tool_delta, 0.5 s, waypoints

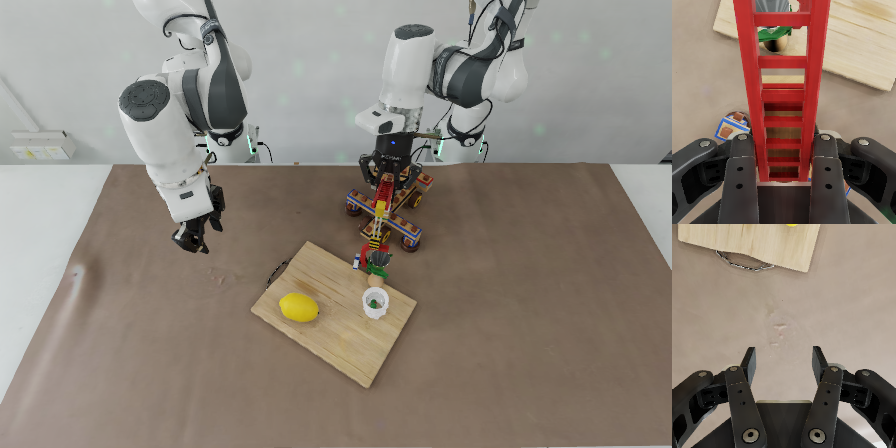R -257 676 455, 2 100 0, -34 0 -94, 56. L 115 678 574, -7 95 -32, -97 1 24, 32. Camera 897, 0 81 59, 100 -1 0

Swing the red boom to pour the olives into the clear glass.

R498505503500498500501 L500500500500500500468
